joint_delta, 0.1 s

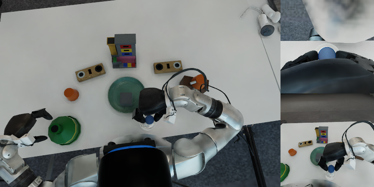R joints -38 -67 31 -43 17 -9 47, 130 -54 171, -49 2 -87, -3 100 4, 29, tips -23 63 122, -24 106 122, -53 48 55. L joints 34 49 52 -6 3 -25 -58, 142 328 122, -11 -50 -86, 98 -21 0, 58, tips 29 47 122, 32 121 119, 58 47 55. Camera 61 -17 725, 29 -3 -96, -10 -100 0

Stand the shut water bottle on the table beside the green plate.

R419614589524457544537471i500500500 L500500500500500500500506t500501500i500499500
